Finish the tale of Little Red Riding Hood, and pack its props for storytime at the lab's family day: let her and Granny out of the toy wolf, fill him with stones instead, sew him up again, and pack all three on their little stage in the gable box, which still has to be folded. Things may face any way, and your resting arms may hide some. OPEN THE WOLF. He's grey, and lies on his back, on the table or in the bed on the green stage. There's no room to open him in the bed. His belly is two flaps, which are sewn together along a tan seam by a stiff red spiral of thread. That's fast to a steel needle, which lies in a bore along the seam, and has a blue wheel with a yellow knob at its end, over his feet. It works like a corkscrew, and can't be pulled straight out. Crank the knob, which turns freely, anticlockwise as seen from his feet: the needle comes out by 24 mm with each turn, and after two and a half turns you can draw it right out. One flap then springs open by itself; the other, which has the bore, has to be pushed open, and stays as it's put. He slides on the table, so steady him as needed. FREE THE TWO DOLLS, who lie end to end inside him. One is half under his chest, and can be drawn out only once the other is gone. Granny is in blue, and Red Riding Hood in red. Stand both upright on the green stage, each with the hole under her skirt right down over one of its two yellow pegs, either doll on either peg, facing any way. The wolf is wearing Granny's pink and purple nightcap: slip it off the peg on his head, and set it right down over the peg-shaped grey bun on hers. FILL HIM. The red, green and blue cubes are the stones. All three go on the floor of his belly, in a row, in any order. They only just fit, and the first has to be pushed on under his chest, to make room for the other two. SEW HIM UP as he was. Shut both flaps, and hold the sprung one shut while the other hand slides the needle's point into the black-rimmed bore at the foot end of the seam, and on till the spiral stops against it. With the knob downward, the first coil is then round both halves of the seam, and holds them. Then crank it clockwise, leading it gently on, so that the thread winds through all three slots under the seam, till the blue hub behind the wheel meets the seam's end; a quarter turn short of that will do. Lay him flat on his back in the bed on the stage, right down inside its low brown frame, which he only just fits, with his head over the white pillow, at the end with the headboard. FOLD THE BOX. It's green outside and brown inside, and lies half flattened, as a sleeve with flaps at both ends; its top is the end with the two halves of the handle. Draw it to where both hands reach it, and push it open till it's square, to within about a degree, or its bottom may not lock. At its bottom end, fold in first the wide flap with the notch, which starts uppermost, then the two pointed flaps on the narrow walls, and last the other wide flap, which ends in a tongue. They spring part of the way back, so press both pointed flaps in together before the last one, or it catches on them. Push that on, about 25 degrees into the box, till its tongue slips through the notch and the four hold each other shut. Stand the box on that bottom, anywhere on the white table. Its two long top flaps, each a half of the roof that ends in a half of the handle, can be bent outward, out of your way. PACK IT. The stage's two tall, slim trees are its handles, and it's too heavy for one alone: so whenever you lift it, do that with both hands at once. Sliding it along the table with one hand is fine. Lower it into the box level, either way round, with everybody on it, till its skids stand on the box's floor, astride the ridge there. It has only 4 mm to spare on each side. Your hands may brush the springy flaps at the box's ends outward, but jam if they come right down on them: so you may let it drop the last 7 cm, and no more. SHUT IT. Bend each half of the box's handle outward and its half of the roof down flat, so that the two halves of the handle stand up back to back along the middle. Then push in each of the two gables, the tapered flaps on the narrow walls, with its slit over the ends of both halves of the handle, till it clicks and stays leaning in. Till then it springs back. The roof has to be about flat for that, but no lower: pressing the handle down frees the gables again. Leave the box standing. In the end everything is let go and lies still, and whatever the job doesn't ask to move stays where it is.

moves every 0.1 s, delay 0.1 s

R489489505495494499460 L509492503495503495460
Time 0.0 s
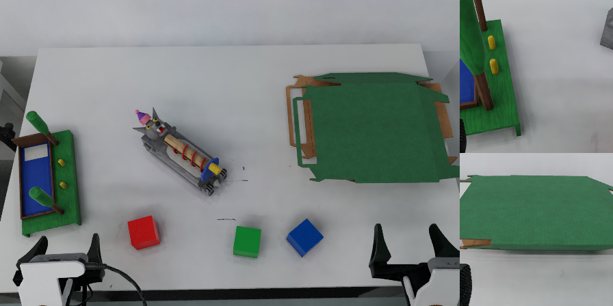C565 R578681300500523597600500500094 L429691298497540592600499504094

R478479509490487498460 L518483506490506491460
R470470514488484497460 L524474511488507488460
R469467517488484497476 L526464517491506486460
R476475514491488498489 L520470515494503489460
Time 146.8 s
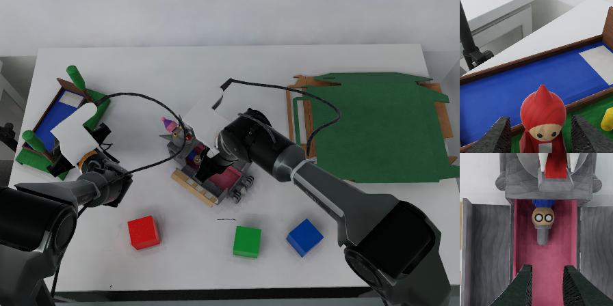C565 R492696340470593523561500579022 L412702358436542565571499571040

R495513502
R495513501
R495512501
R495512501
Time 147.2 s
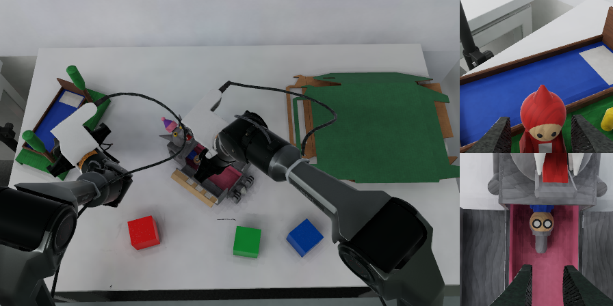C565 R491699341470592523561500579022 L412702358436542565571499571040

R496510500
R496507499
R497505499
R497504498
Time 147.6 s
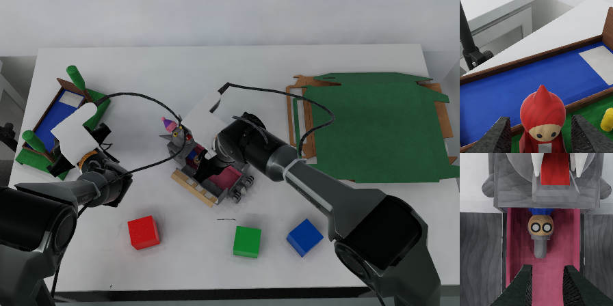C565 R491701342470593523561500579022 L412702358436542565571499571040

R497504498
R497504498
R498504498
R497504498
R498503498
R498503498
R498502499
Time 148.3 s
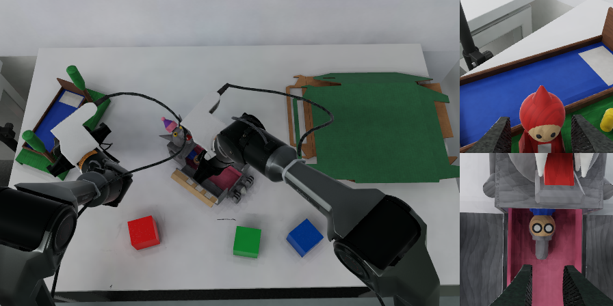C565 R491702342470593523561500579022 L412702358436542565571499571040

R498502499
R498502499
R498502499
R498502499
R498501499
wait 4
R499504501503500504500
R497509502506500507500
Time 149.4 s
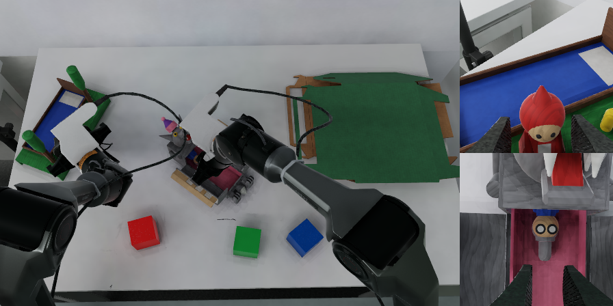C565 R490703342470592523561500580022 L412702358436542565571499571040

R496511503507500508500
R495507504506500508500
R496501504505500506500
R496499504503500504500
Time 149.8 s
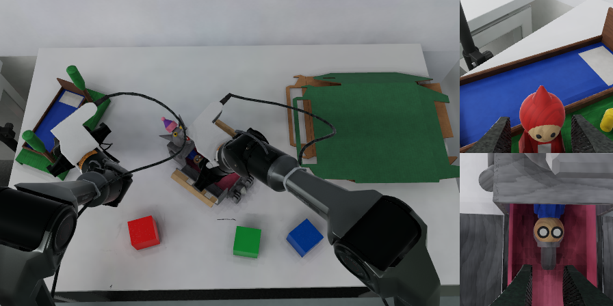C565 R489708342464589528561500579022 L412702358436542565571499571040

R496499505502500503500
R496500505
R496503505
R496505506
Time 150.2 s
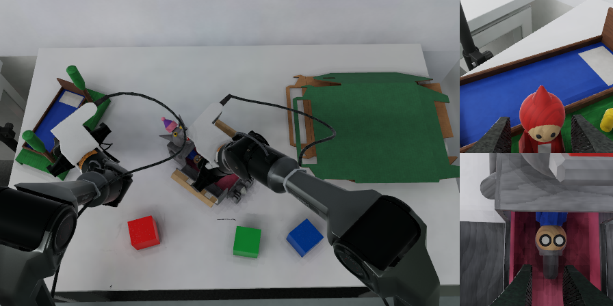C565 R488709342462588529561501579022 L412702358436542565571499571040

R495504506
R496500506
R496496505
R496495505
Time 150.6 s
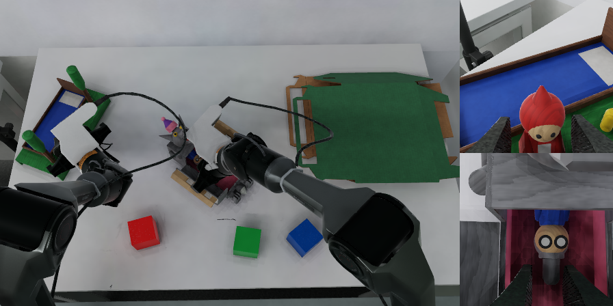C565 R488712342462588528561501579022 L412702358436542565571499571040

R497495505
R497495504
R497495504
R497495504
R497495504
R497495504
R497495504
R498496504
R498496503
R498496503
R498496503
R498496503
R498496503
R498496503
R499497503
R499498502
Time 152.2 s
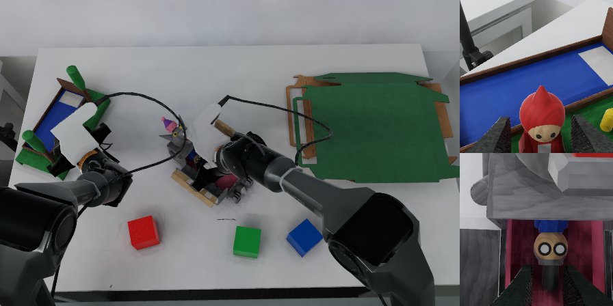C565 R487711343461588529561501579022 L412702358436542565571499571040

R500499501
hold
R500499501501500500477
R500499501501500500477
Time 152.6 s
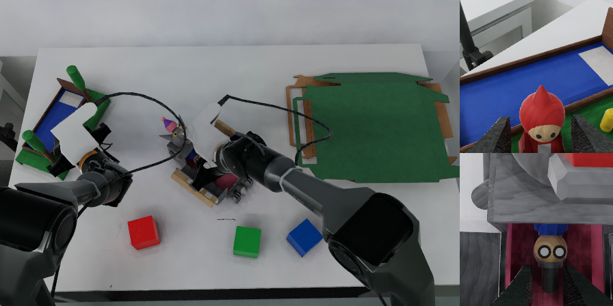C565 R487711343461587529561501579015 L412702358436542565571499571040

R500499501500500500492
R500499501500500500492
R500499501500500500492
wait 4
R506500496
R512500491
R518500487
R520500485
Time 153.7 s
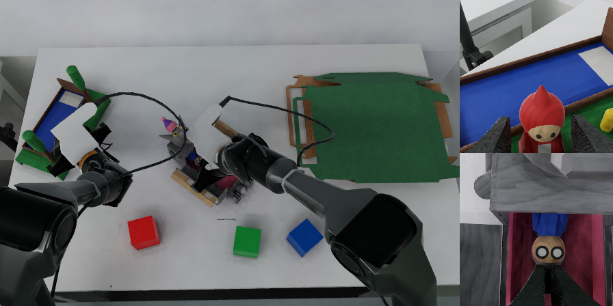C565 R489711342461587529561501580008 L412702358436542565571499571040

R515500489
R513499491
R513499491
R514500491499500499492
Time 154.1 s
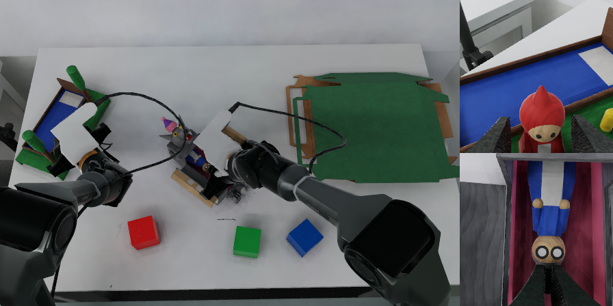C565 R493710338461587529560501580008 L412702358436542565571499571040

R511501493
R510501494
R510501493
R511502492
